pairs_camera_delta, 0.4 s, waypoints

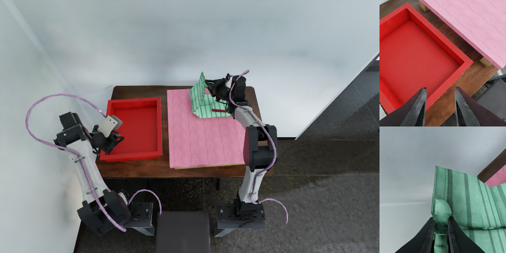R 85 -209 1001, -68 -51 52, 15 60 78, 12. L -287 40 837, 42 -8 90, 79 53 -32, 30. Camera 1009, 2 -53 -85

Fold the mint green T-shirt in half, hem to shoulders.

R: position x=+60 y=-5 z=-11 rotation rx=+3.7 ry=-10.0 rz=+4.0 grip=-12 | L: position x=+0 y=+0 z=+0 rotation rx=+0.1 ry=+0.1 rz=+0.0
